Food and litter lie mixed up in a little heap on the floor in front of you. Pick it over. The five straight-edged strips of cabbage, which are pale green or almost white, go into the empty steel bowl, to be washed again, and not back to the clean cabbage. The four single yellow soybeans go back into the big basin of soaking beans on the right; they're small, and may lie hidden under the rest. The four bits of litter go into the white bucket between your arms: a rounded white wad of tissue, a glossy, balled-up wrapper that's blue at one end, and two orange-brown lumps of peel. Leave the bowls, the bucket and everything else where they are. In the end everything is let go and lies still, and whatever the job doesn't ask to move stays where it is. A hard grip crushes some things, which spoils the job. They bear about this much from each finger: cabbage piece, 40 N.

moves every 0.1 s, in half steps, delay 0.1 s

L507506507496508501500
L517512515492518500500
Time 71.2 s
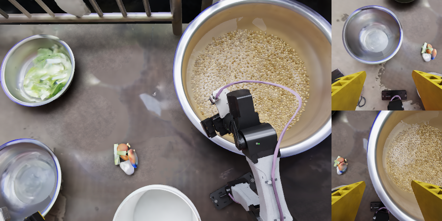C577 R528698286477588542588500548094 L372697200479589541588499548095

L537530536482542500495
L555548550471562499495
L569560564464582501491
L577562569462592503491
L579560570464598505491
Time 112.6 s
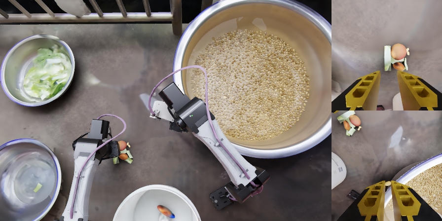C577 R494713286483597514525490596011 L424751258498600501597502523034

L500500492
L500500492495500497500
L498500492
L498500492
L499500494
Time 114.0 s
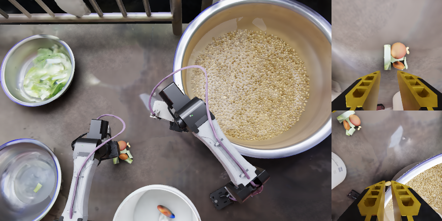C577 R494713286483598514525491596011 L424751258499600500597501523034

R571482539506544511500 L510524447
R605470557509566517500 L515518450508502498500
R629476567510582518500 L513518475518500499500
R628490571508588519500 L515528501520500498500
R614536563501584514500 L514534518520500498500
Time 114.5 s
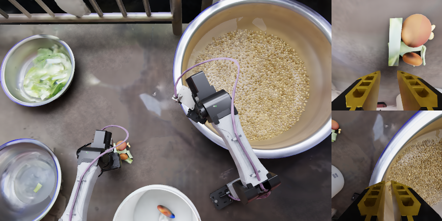C577 R514713295485597519557493582011 L423762245499600491598503522034

R606572561496580509500 L512532522518498499500
R592602555493572505500 L510520520514498499500
R585610559494566501500 L509512517512498498500
R575618561498560498500 L509504513510498498500
R571622562499554496500 L510504508508498498500
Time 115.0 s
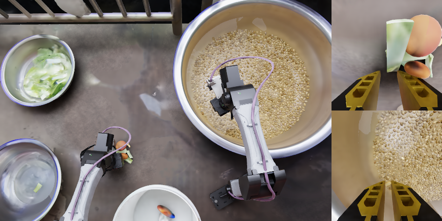C577 R536732302492599514589501545011 L424767247499600496598502522034

R559604552503546493500 L509502506506498499500
R548584550507538493500 L509500506506498499500
R533556544509528492500 L509502506506498499495
R523538536509520494500 L509502506506498499495
R516520528509512494500 L507502505506500501491
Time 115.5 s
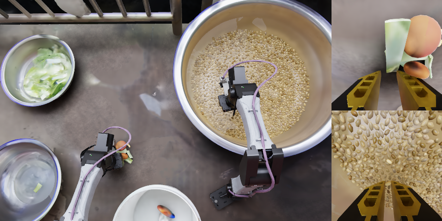C577 R546751307496599510598501522011 L424768247500600497598501522031

R512508518507508495500 L505502505504500501491
R509504515505506495520 L503502504504500501491
R509502513503504495520 L499502504502498502491
R508502511503504495513 L496502503502498502491
R508502509503504495500 L496502503502498502491
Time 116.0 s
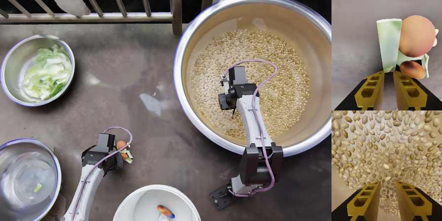C577 R546753309497599513598501519029 L425768247500600498598500522017

R508502509503504495500 L499502504502498502493
R505502505 L499504504504498501494
R503502504 L501504504504500499494
L501504506504500499495
L503504506
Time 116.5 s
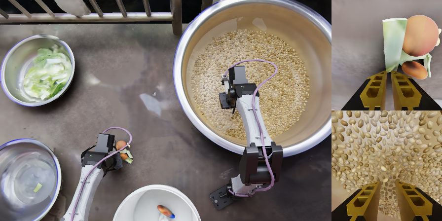C577 R547753310499599514599498517030 L425767247499600498598501522009

L503506507
L503506507
L503506507
R493482497500494500500 L503506507
R489462494500490502500 L503506507
R471416487503474504500 L503494506
R452370483507460505500 L503484506
R425334470513444506500 L493454503504496499500
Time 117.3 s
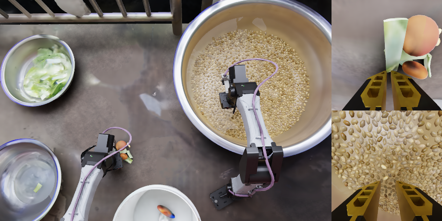C577 R547749310499599513598498520030 L424767247499600498598502522008

R405320451515434505500 L484426501504492499500
R389330430513424506500 L456386492504484499500
R382350419509418504500 L429354483504478499500
R369388405502406500500 L396334467506468499500
R360414397499398494500 L379332456504462501500
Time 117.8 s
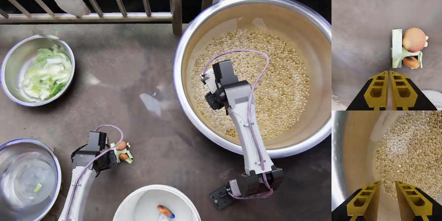C577 R527719305491597523581494558030 L419755248500600501596500529003

R352452390496392489500 L377350444502458502500
R351480393493390485500 L380366440502460502500
R358520399492394479505 L399394440500464500500
R362544409491398475505 L412412444500468502500
R367558414496402478508 L440434455500478502500
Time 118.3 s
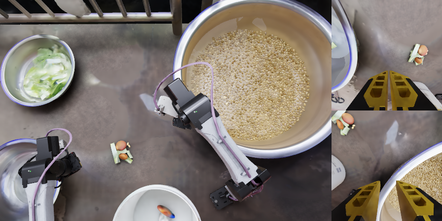C577 R495714287486598513525491596033 L393732243499600505584498554003

R371560421500406482506 L462448463500484502500
R371564425506412487508 L484460472502492502500
R369568432509416492506 L494464481
R363572435514420499508 L497466484
R360574438515422503505 L499466484
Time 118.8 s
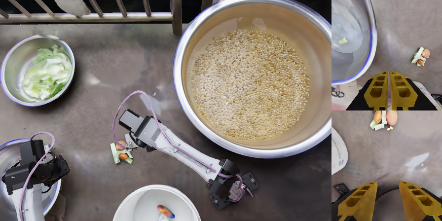C577 R468730269495600505467494594045 L387729240499600504580498561003

R358574438516426509508 L497466484
R360578440516430511506 L497466484
R372564448517440515500 L497470486
R384550457516448517500 L498480492
R409526473514460518500 L500492498
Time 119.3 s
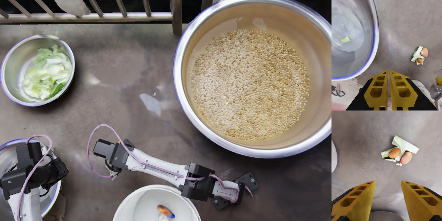C577 R444749255492599509430488571054 L387725238498600506579497561003

R429510483511470516500
R456496492506480511500 L498506502
R471490496504488509500 L498506502
R481488496503492506500 L498506502
R487490494501492504500 L498506502
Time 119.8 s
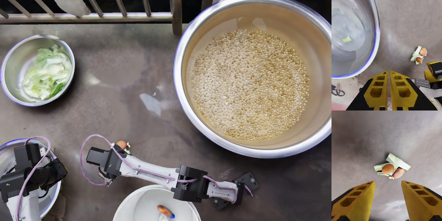C577 R435753253485598512423481561054 L387724238498600507579497561003

R490490492500492502500 L498506502
R490490492500492502500 L498506502
R493492493 L498506502
R497498493 L498506502
R499502496 L498506502
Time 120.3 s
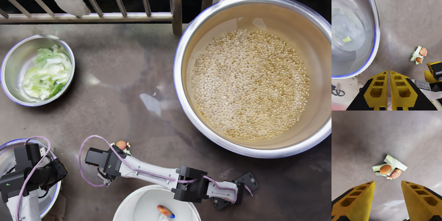C577 R433751253483598513422479558054 L387724238498600507579497561003

L498506502
L498506502
L498506502
L498504502
hold
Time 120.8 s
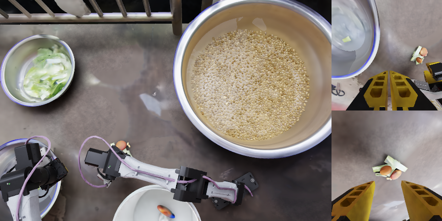C577 R433752253483598512421479558054 L387724238498600507579497561003

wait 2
R503518504
R501536506500496500500
R500562508
R496580513
R491578514
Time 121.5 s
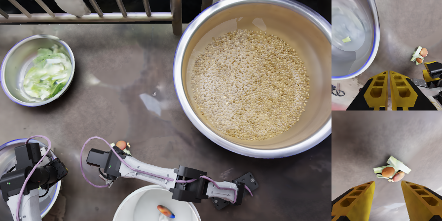C577 R434756252485598512420480556054 L387724238498600507579498561003

R487572515
R488550512
R490534512
R496522511
R502520508
